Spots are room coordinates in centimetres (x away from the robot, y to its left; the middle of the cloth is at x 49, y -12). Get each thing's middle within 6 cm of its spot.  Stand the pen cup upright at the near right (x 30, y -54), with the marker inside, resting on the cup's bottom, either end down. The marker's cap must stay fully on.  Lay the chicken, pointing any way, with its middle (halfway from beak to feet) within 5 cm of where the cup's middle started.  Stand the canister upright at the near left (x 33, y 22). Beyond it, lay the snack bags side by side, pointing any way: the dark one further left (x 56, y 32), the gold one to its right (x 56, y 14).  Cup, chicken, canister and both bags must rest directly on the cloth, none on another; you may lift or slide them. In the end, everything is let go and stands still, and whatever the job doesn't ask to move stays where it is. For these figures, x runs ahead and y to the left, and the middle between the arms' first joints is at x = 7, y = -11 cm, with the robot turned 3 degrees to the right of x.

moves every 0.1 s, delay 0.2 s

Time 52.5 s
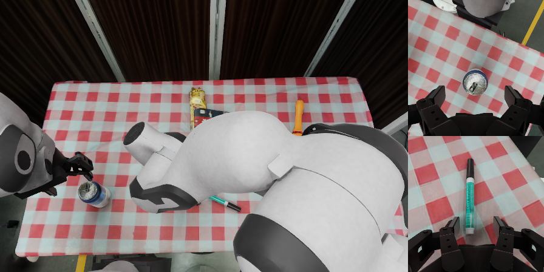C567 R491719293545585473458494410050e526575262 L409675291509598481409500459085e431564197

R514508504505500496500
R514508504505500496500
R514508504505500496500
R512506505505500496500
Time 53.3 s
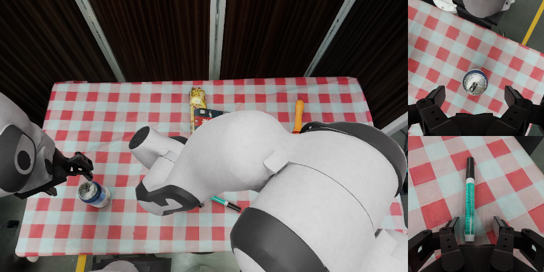C567 R493722292545585473458494410050e526576263 L409675291509598481409500459085e431564197

R509500507505500496500
R509500506505500496500
R509500506505500496500
R509500506505500496500
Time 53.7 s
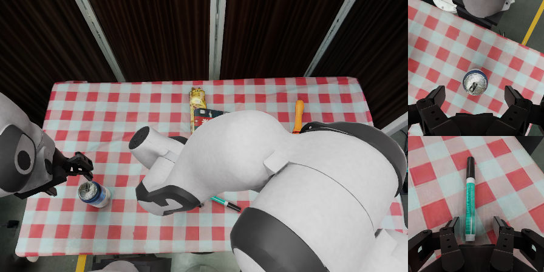C567 R493722292545585474458495410050e526576263 L409675291509598481409500459085e431564197

R509500506505500496500
R509500506505500496500
R508500504504500497500
R505500502503500498500
R502499501
hold
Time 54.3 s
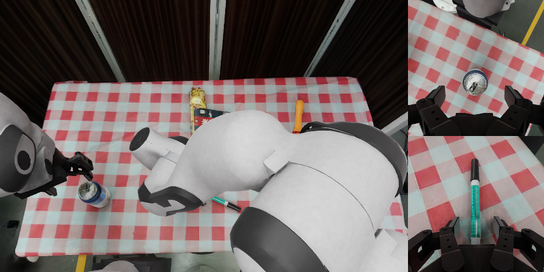C567 R495723294547585476457498410050e526576263 L409675291509598481409500459085e431564197

hold
hold
hold
hold
hold
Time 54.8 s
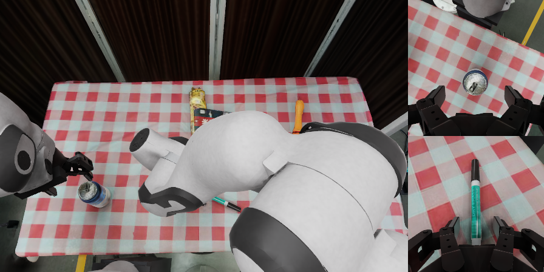C567 R495723294548585477457499410050e525576263 L409675291509598481409500459085e431564197

hold
hold
hold
R501499500500500500460
R501499500500500500460
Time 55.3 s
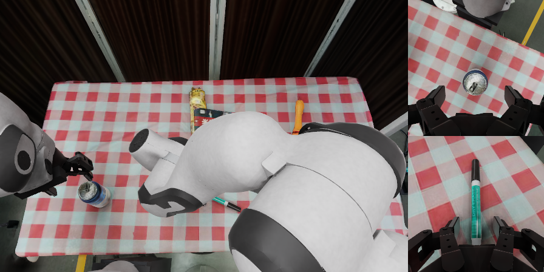C567 R495723294548585477457500410050e525576263 L409675291509598481409500459085e431564197

R501499500500500500460
R504500503500500500464
R505498502500501500480
R505498503500501500486
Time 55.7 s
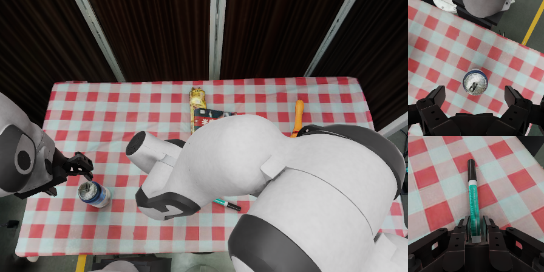C567 R494722292548585478458500409017e525576262 L409675291509598481409500459085e431564197

R505498503500501500486
R504498502500501500486
R504498502
R504498501
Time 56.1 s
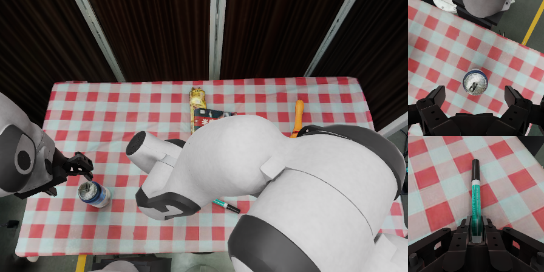C567 R494722293548585478458501409014e525575261 L409675291509598481409500459085e431564197

R504498501
R504498501
R504486501
R504474501
R510458499499499501490
R514444496498498502490
R522443491494492506490
R528447486490486511490
R536457482487482514490
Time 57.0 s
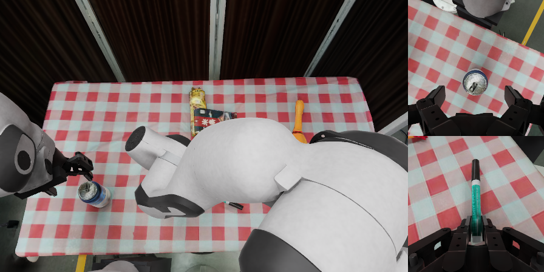C567 R496714295549585480459502409014e528571257 L409675291509598481409500459085e431564197

R542464480487480515490
R544470479487479516490
R544473480488479517490
R531480483491485513490
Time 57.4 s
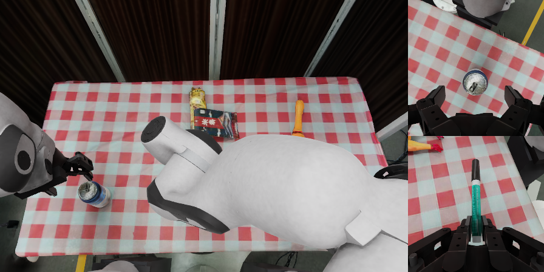C567 R506702293543588479477489403014e538563244 L409675291509598481409500459085e431564197

R530479485492485513490
R530479485491484514490
R522483488492487512490
R527481488492486513490
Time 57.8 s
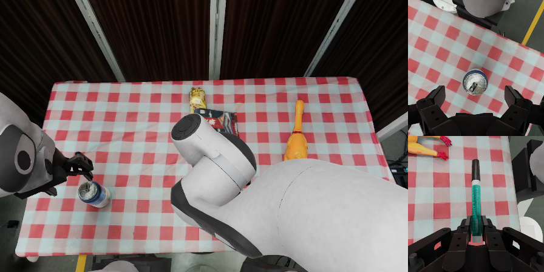C567 R517697289536591478496478403014e546559231 L409675291509598481409500459085e431564197

R530479487491484514490
R523482488492487512490
R528479486492486513490
R531477484490484514490
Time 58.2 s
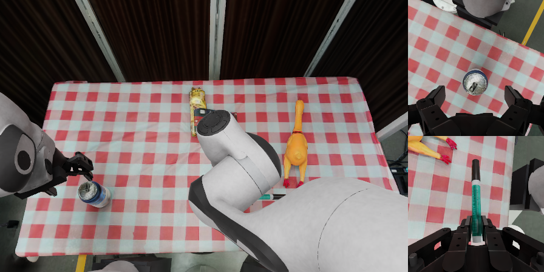C567 R526693287530592476513471405014e551557222 L409675291509598481409500459085e431564197

R523480486492488511490
R527478485491487513490
R529477484490484514490
R522481486492487512490
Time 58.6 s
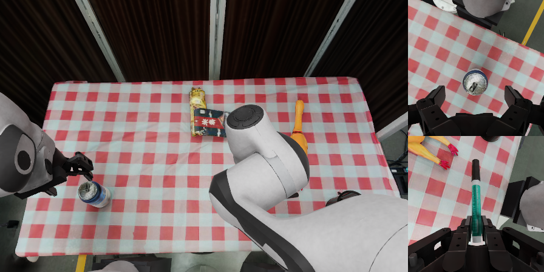C567 R535689285525593473529466411014e557558213 L409675291509598481409500459085e431564197

R526479486492486513490
R530477485491483514490
R524480487493486511490
R530478488493485512490
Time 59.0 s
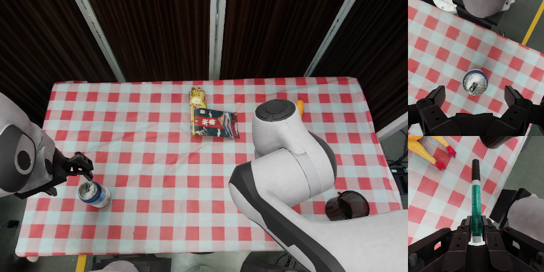C567 R542684282519593469545464419014e561559207 L409675291509598481409500459085e431564197

R534476487492483512490
R528481489493486510490
R531478489493485511490
R534475489492482512490
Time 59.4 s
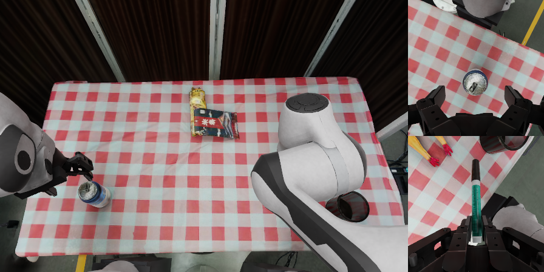C567 R551680279513592464561464429014e565560201 L409675291509598481409500459085e431564197

R527478491493486510490
R531475492493485511490
R535472492492483513490
R528476493493486510490
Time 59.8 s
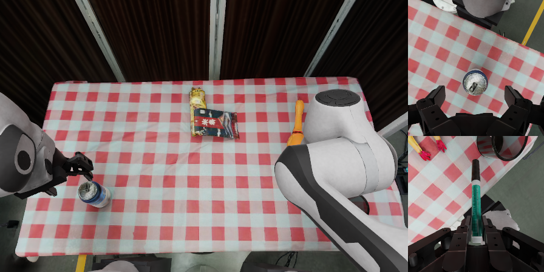C567 R559677276510591459573466441014e567562197 L409675291509598481409500459085e431564197

R532476492492485511490
R536477491492483512490
R543478488490479514490
R547478488489479516490
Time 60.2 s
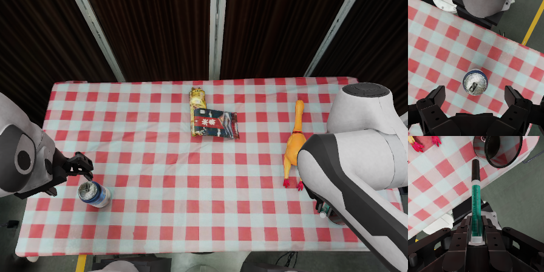C567 R568672274507588454584470456014e569562196 L409675291509598481409500459085e431564197

R549479487489479517490
R548481488488479516490
R536484492491485512490
R532486494491486510490
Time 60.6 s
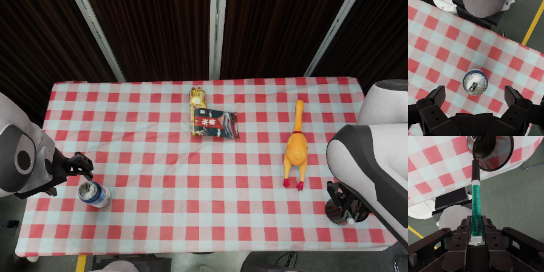C567 R581669270505585448595480477014e571563195 L409675291509598481409500459085e431564197

R529488495490487509490
R529489495490487508490
R527490496490489507490
R524490498491491506490
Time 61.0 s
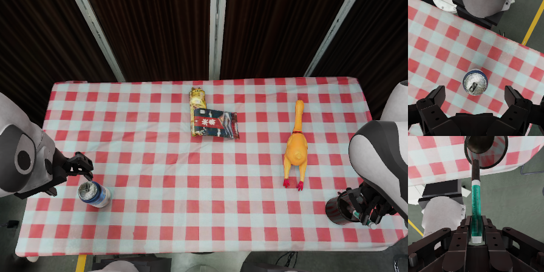C567 R589667267504583444599489492014e572563196 L409675291509598481409500459085e431564197

R521490498492492505490
R519490499492493505490
R518490498493494504490
R517490498493495504490
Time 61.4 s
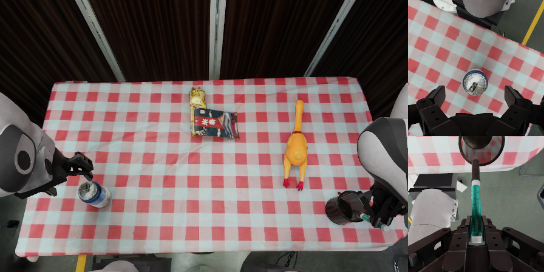C567 R595667266505581441600494501014e573562198 L409675291509598481409500459085e431564197

R517489498493495504490
R515489499493495504490
R513490499494497503490
R510491500494498502490
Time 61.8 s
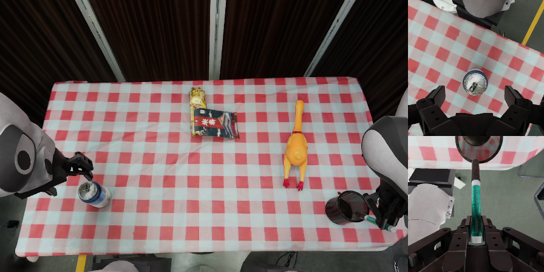C567 R598666265506580440600497506014e573562199 L409675291509598481409500459085e431564197

R508491500495498502490
R507491500495498501490
R507491501495499501490
R507491501495499501490
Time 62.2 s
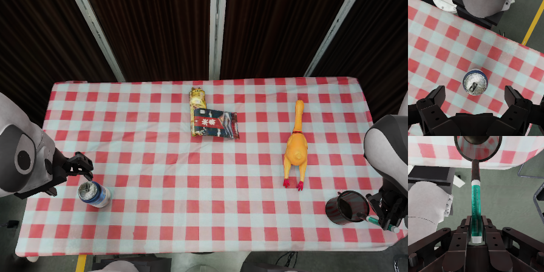C567 R599666265506579439600498507014e573562200 L409675291509598481409500459085e431564197

R507491501495499501490
R507491501495499501490
R507491501495499501490
R507491501495499501490
R506492501496499501490
R504495501
R501497500
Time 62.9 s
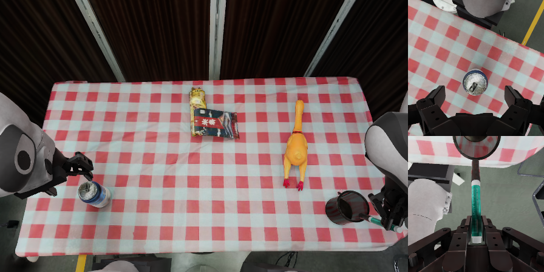C567 R600665265506578437600499508014e572561201 L409675291509598481409500459085e431564197

R498498499
R497498499
R497498499
R497498499
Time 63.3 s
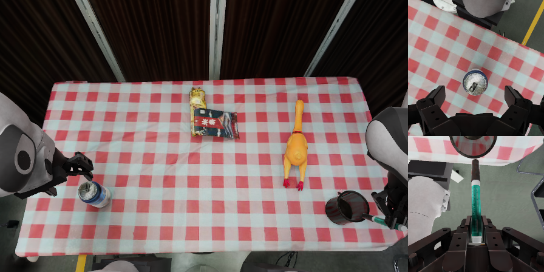C567 R601664265507576436600499509014e572561204 L409675291509598481409500459085e431564197

R497499499
R497499499
R497499499
R496499499
R496499499
R496508503
R496517506
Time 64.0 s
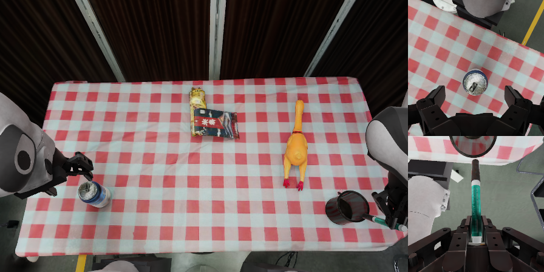C567 R602664265507576436600499509014e571561204 L409675291509598481409500459085e431564197

R495531512
R494543516
R494539512
R493542512
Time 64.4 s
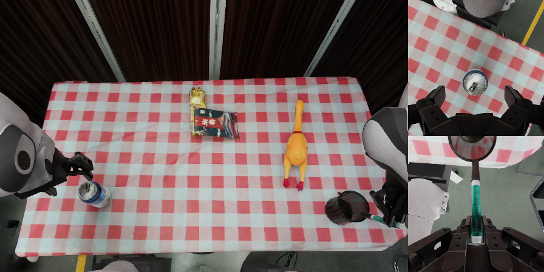C567 R602667267507577436600498510014e571560207 L409675291509598481409500459085e431564197

R492541513
R491537513
R492534511
R492530510
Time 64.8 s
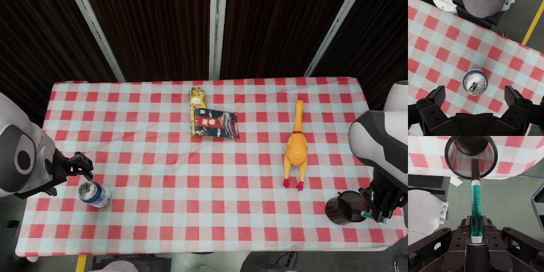C567 R602678270507576435600499509014e568558219 L409675291509598481409500459085e431564197

R492526510
R493522509
R493516507
R493513507
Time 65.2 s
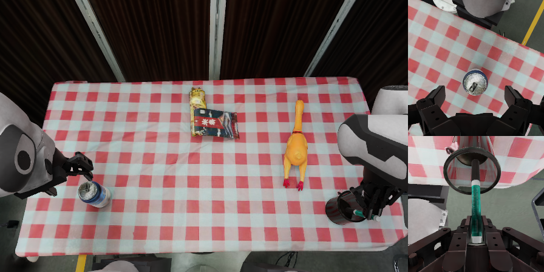C567 R601686273507575435600499510014e566559229 L409675291509598481409500459085e431564197

R493511508502501502490
R493512508503501502490
R494512509502501501490
R494513508
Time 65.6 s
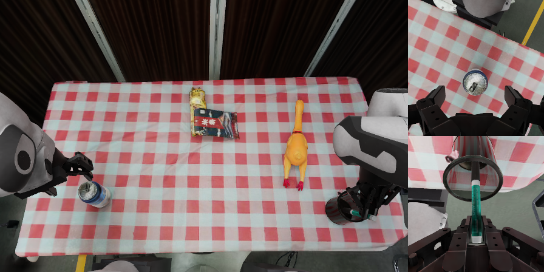C567 R601689273507575434600499510014e565559233 L409675291509598481409500459085e431564197

R494511508
R495509507
R495506507
R495504506502502501490
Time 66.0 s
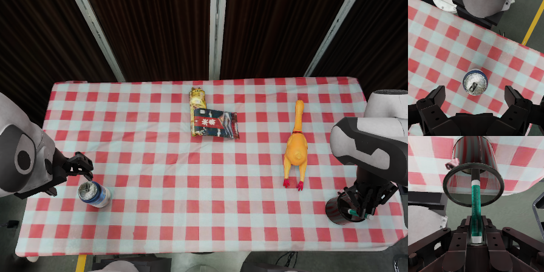C567 R601692274507575434599499510014e564559236 L409675291509598481409500459085e431564197

R494503506503502502490
R494503506503502502490
R494503506503501502490
R494503505503501501490
